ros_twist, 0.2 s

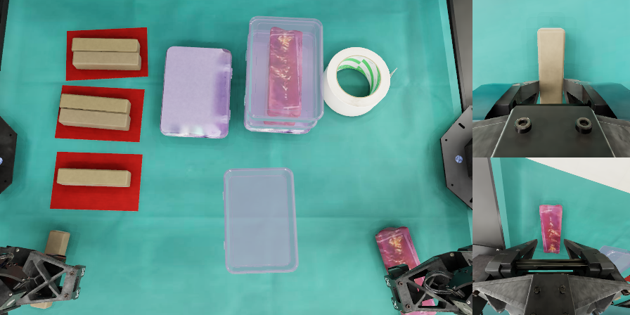R -184 -289 57, 0 0 -100, -25 97 0, 64. L -176 289 31, 1 2 -100, 18 98 2, 25. Camera -134 10 680, 21 -3 -98, 0 -100 3

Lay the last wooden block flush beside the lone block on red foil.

right_twist: {linear: {x: 0.000, y: 0.000, z: 0.000}, angular: {x: 0.00, y: 0.00, z: 0.00}}
right_gripper: {position: 0.065}
left_twist: {linear: {x: 0.042, y: -0.015, z: 0.108}, angular: {x: -0.02, y: 0.03, z: 0.51}}
left_gripper: {position: 0.014}
